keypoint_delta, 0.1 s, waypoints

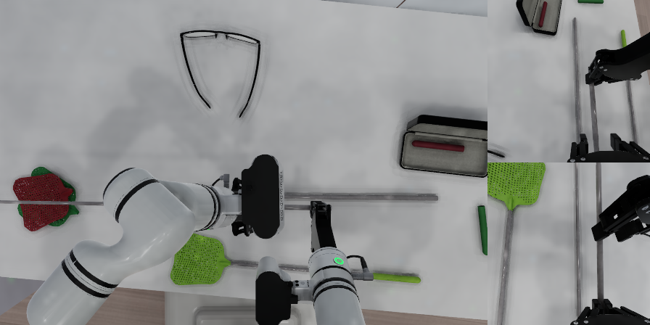R 105 769 -120, 0 91 40, 2 -40 91, 8. L -1 748 -113, 34 93 -14, -1 -15 -99, 39. Camera 860, -2 100 -5, 100 2 0

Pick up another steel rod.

R496499502501497505500504490 L510521495498502497498502506
